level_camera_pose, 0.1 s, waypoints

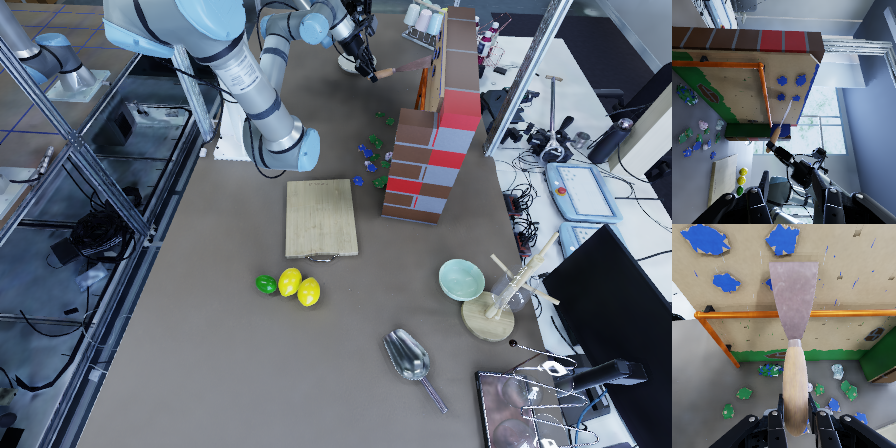R 140 694 1129, 61 78 -14, -22 -1 -98, 29. L 100 649 1429, 28 -3 -96, 0 -100 4, 54. Camera 1000, 0 82 58, 100 -1 0
R535674532561578486478499402029 L525662607528497404500400504054

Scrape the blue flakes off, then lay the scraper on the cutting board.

R539674531557581486478499402000 L525662607528496404500400504055
